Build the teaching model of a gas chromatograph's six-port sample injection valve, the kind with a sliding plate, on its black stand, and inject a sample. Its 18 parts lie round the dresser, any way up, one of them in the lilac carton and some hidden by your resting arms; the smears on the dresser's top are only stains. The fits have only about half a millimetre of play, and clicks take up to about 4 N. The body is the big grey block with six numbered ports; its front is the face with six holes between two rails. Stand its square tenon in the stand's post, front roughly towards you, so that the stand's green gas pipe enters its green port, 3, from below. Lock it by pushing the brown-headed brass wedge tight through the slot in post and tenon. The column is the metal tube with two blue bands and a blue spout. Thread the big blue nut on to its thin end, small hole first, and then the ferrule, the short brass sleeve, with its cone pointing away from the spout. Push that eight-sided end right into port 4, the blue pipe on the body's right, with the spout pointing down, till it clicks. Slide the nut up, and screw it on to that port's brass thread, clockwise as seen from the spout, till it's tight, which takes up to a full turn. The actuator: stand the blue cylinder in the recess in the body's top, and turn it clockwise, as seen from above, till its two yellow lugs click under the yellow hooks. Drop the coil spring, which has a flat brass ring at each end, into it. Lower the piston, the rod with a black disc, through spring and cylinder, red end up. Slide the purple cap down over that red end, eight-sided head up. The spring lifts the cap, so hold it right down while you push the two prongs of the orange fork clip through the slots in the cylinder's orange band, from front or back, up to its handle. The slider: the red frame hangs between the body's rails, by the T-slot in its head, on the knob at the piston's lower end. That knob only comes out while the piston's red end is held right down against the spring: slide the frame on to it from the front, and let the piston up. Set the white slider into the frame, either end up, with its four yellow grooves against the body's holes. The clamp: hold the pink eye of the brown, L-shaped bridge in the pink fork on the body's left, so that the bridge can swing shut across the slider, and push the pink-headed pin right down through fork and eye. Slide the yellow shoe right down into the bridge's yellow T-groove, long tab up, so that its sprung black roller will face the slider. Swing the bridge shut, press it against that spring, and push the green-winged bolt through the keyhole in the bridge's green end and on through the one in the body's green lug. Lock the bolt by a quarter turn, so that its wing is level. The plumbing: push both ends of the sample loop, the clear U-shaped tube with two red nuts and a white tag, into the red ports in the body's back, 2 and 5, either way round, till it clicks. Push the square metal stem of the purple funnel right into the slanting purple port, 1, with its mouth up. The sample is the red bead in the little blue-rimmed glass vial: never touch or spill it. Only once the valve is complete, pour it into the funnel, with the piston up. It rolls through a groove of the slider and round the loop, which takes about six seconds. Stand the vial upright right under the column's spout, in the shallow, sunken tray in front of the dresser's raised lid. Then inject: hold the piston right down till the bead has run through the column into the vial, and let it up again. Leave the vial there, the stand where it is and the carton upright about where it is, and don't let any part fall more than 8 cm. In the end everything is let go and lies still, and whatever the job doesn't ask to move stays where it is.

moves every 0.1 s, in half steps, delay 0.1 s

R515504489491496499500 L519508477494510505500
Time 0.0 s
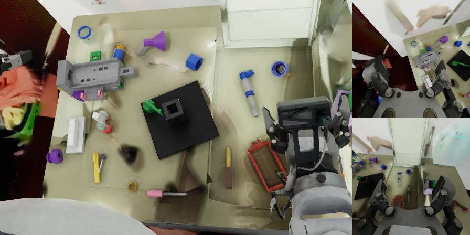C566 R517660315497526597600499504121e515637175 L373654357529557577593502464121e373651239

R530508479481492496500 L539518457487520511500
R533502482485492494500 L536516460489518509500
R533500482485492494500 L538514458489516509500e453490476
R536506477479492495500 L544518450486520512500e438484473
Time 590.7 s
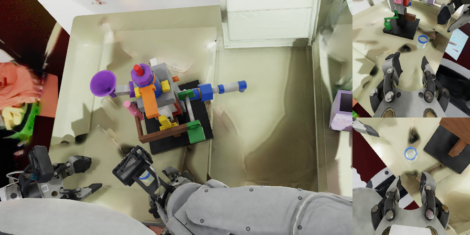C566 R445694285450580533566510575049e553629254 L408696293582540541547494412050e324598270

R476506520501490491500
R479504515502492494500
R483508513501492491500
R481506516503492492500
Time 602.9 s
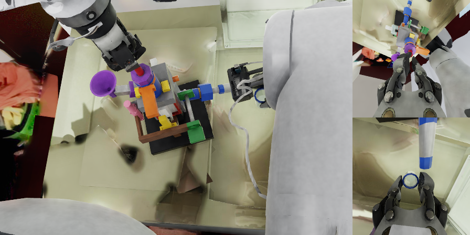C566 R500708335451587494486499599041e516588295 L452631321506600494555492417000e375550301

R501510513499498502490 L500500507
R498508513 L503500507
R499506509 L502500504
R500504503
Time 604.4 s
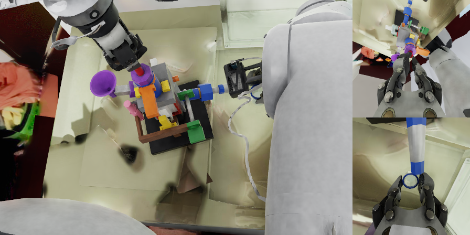C566 R497710338451587493485499599041e515593294 L452631322505600494556492418000e377546299

R479500505
R482500504
R483502503
R480502503
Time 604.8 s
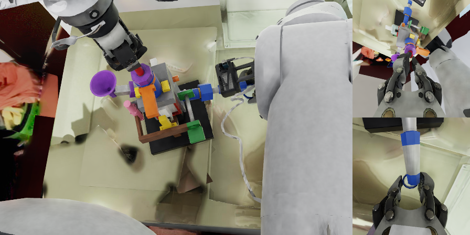C566 R493711339451587493485499599041e513593295 L452631322505600494556492418000e377546299

R486500502
R488504503
R489508502
R486508502
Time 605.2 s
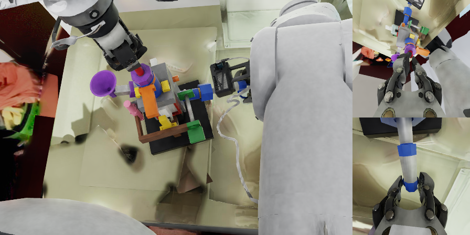C566 R490711339451587493485499599041e512594295 L452631322505600494556492418000e377546299

R490506500
R494502501
hold
hold
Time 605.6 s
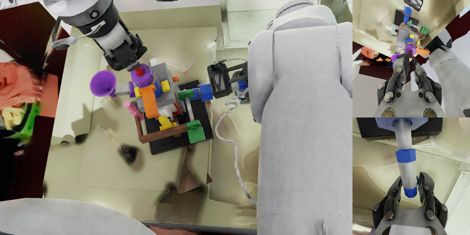C566 R489712339451587493485500599041e512595294 L452631322505600494556492418000e377546299

hold
R499500502499500502514
R499500502499500502512
R500502500500500500510
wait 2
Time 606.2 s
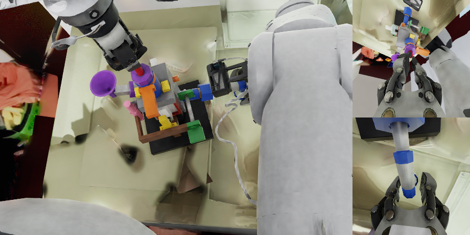C566 R489712340450586493485500599051e512596294 L452631322505600494556492418000e377546299

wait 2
R501500498
hold
R519470501
R535438506
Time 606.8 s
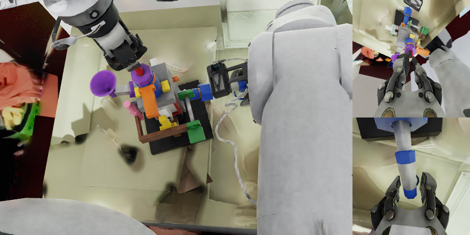C566 R489711339450586492485500599051e512595294 L452631322505600494556492418000e377546299

R530452509
R514482508
R502500497
hold
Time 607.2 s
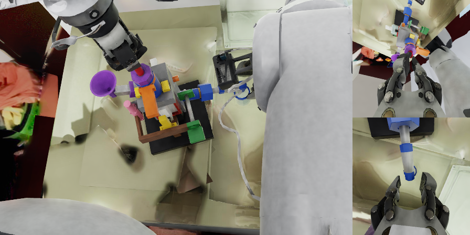C566 R493704340450586493485500599051e514589295 L452631322505600494556492418000e377546299

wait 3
R529510508508494503500
R548518515514490508500
R552520513513494507500
R531518491512498501500
R515516476511500498500
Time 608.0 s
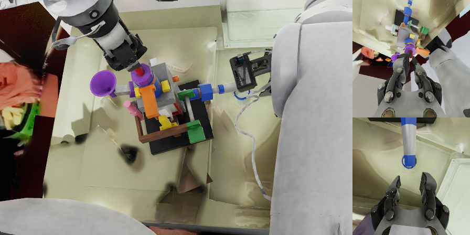C566 R500707342447585498480490597051e518593294 L452631322505600494556492418000e377546299

R508512469506500499500
R506508477506500499500
R507506483506500499500
R506506485504500498500
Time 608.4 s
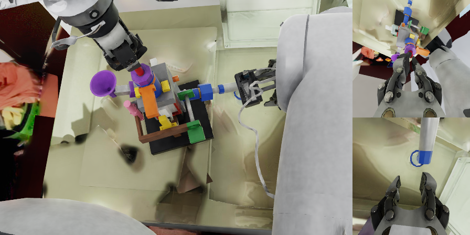C566 R501710337448585502479484597051e519590294 L452631322505600494556492418000e377546299

R507506487
R504504488504500498500
R505504489506500499500
R505504489
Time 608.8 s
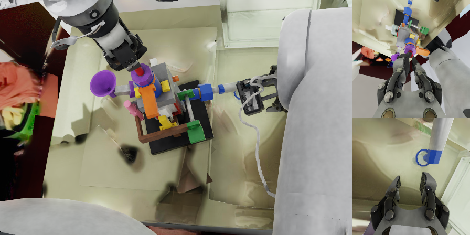C566 R502711335448586505478482596051e519588294 L452631322505600494556492418000e377546299

R504502495
hold
hold
hold
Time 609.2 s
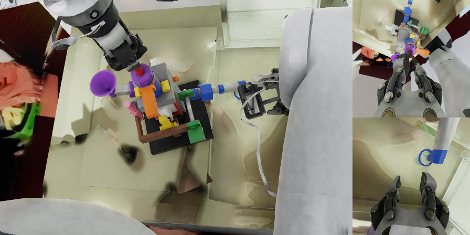C566 R503711334448586505479481596051e520588294 L452631322505600494556492418000e377546299

L502504501
L502510504499498502500
L500514503
L500514500
L498514499
L498516499e507494497
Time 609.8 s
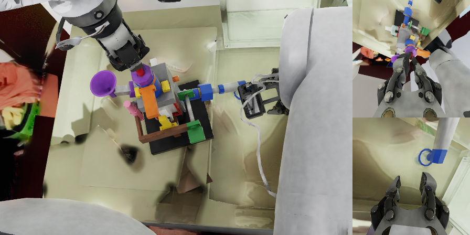C566 R503711334449586505479481596051e520587294 L453633322505600494557492418000e378547300

L497518498e507494497
L496516499
L497516498
L498516496
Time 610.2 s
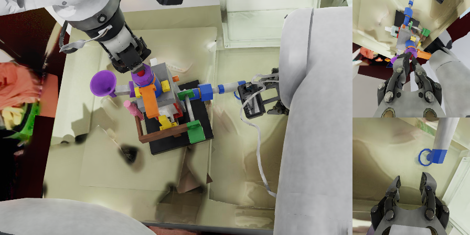C566 R503711334449586505479481596051e520587294 L453635323505600494557492418000e379546300

L498512496
L497508498
L498506499
L498506499
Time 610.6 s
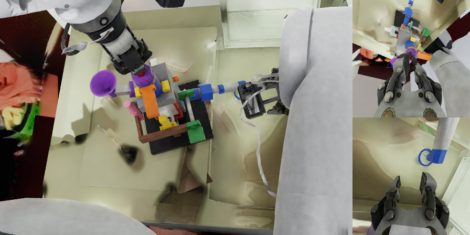C566 R503711334449586505479481596051e520587294 L453636322505600494557492418000e379547300

L497506498
L497506498
L497506498
L497506498
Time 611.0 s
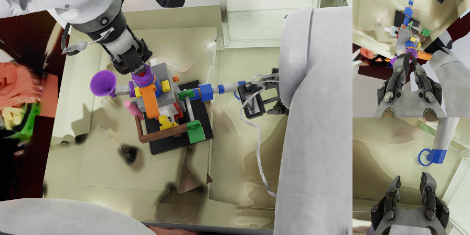C566 R503711334449586505479481596051e520587294 L453636322505600494557492418000e380547300

L497506498
L497506498
L497506498
L497506498
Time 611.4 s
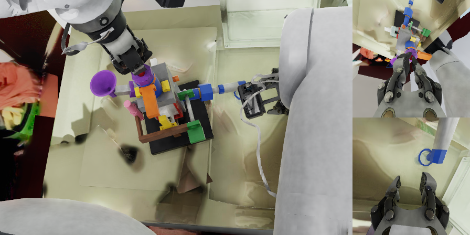C566 R503711334449586505479481596051e520587294 L453636322505600494557492418000e380547300

L497506498
L498506499
L498506499
L497506498
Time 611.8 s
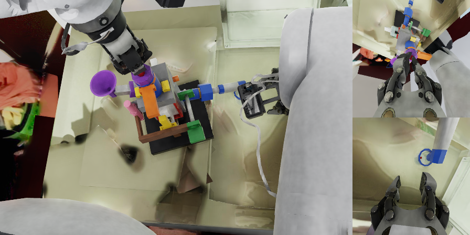C566 R503711334449586505479481596051e520587294 L453636322505600494557492418000e379547300

L497506498
L497506498
L497506498
L498506499
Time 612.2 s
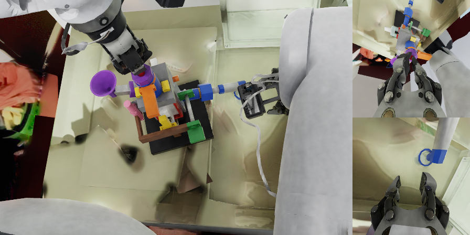C566 R503711334449586505479481596051e520587294 L453636322505600494557492418000e379547300

L498506499
L497506498
L497506498
L497506498
L497506498
L497506498
L498506499
L500506497
L497506498
L497506498
L497506498
L497506498
L497506498
L497506498
L498506499
L498506499
L497506498
L497506498
L497506498
L497506498
L497506498
L497506498
L497506498
L498506496
L497506498
L498506499
L498506499
L497506498
L497506498
L497506498
L497506498
L497506498
L497506498
L497506498
L498496499
L499486502
L500480503
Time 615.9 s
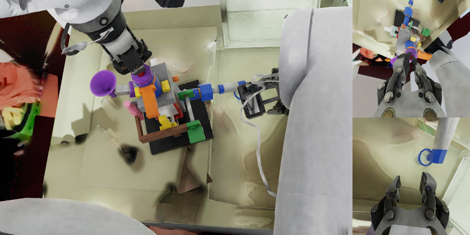C566 R503711334449586505479481596051e520587294 L452636322505600494557492418000e379546300

L502480501
L502482501
L500482500
L500468500
